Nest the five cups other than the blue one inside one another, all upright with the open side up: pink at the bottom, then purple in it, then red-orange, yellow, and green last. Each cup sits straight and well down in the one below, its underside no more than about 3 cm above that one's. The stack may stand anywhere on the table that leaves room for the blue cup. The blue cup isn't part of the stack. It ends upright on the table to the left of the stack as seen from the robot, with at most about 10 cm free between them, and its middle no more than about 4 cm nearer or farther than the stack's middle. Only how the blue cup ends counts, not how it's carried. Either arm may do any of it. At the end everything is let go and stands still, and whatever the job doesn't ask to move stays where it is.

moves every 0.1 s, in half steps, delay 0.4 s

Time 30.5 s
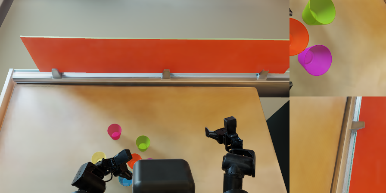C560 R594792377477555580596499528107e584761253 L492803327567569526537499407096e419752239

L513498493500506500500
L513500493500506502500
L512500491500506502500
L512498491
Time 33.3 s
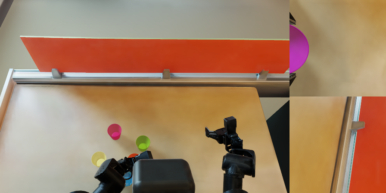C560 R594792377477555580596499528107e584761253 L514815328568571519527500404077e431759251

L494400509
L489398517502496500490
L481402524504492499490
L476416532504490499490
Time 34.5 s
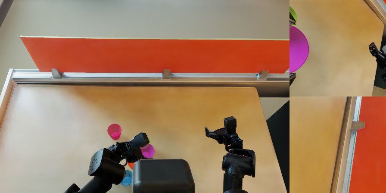C560 R594792377477555580596499528107e584761253 L508777335566571525536500407077e429759263

L450512547498480500490
L449512549500480500490
L449512547500480498490
L449514547500480498490
L449512549500480500490
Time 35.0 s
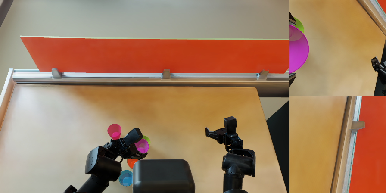C560 R594792377477555580596499528107e584761253 L500778343563571532546500411077e429759262

L449512547500480500490
L449510549500480500490
L449510551500478500490
L451508551500478500490
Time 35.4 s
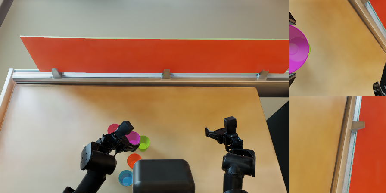C560 R594792377477555580596499528107e584761253 L490781353558570541558500418077e431759262

L451510549500480498490
L449512549502480500490
L449518549502480500490
L452524547500482498490
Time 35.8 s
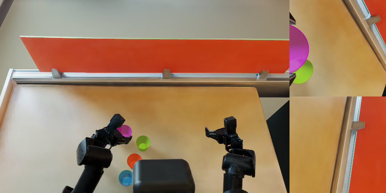C560 R594792377477555580596499528107e584761253 L480783363551571549569500428077e433760263

L461538539500486500490
L470550531500488500490
L486564513498494498490e496500493
L496570501e487500486
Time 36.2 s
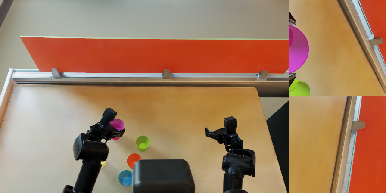C560 R594792377477555580596499528107e584761253 L469787373544570556579500438077e436761266

L493570495
L499568494
L501550494
L501534494e485496495
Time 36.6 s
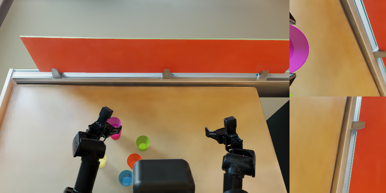C560 R594792377477555580596499528107e584761253 L465797379541570559583500444077e438761267

L500516498500498500520e477494499
L496508499500500502520
L500486498500502500516
L501472496500500500505
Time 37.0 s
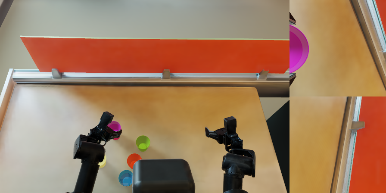C560 R594792377477555580596499528107e584761253 L465808378540570559583499444077e437761265

L510462480
L520464459e483498469
L525482442e484498454
L525494436
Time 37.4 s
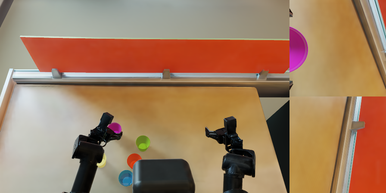C560 R594792377477555580596499528107e584761253 L464808377540570559583499444095e435760264

L531504430
L531506432
L531508432
L531510432
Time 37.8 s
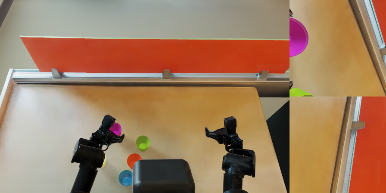C560 R594792377477555580596499528107e584761253 L468801370540570560583500444095e433760259

L531510430e492488442
L533508432e490486443
L529508433
L531508432
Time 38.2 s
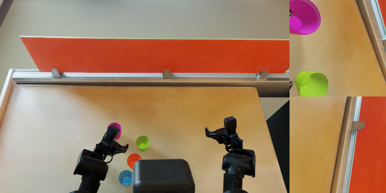C560 R594792377477555580596499528107e584761253 L474802357539570560583500444095e434760247

L528508437
L526508446
L521506455
L513504473e487490484
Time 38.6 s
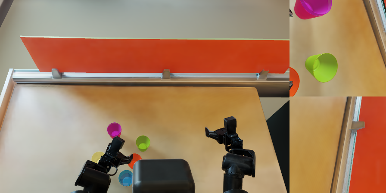C560 R594792377477555580596499528107e584761253 L479803344539570560583501444095e434758236

L510502480e484490491
L506500480
L512502477
L508502480
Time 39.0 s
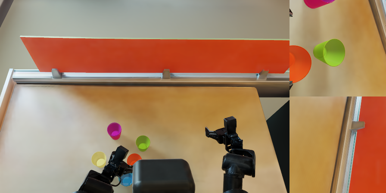C560 R594792377477555580596499528107e584761253 L484804335540570559583500444095e434755228

L507502482
L507502484
L507502484
L507500484e485492495
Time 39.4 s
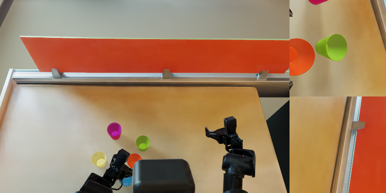C560 R594792377477555580596499528107e584761253 L485804332540570559583500444095e433754226

L504500491e485494499
L501500496
hold
hold
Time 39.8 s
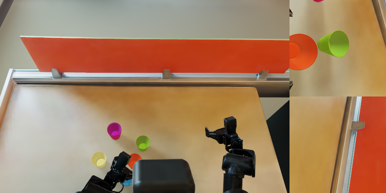C560 R594792377477555580596499528107e584761253 L487805329540570559583500445095e433753224

L513518512
L526536527
L530542535
L528538537
L518528529e503514536
